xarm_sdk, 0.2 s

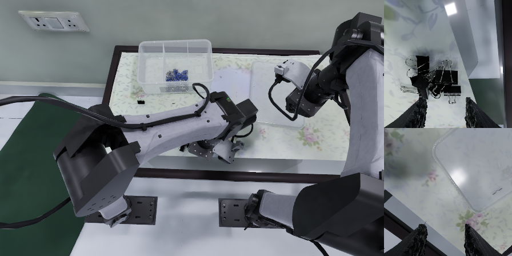R 270 -278 197, 17 2 -99, 72 -69 11, 34. L 190 -29 69, 8 20 -98, -94 34 0, 36. Camera 6 -13 662, 38 1 -93, 3 -100 0
right.set_servo_cartesian([269.9, -277.5, 197.2, 173.7, -7.6, 47.0])
right.set_gripper_position(309)
left.set_servo_cartesian([189.6, -28.8, 69.2, -179.9, 12.5, -110.1])
left.set_gripper_position(322)

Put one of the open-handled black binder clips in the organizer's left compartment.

right.set_servo_cartesian([258.3, -271.3, 202.6, 177.2, -7.6, 46.5])
right.set_gripper_position(312)
left.set_servo_cartesian([191.1, -25.2, 62.3, -180.1, 14.9, -111.2])
left.set_gripper_position(328)
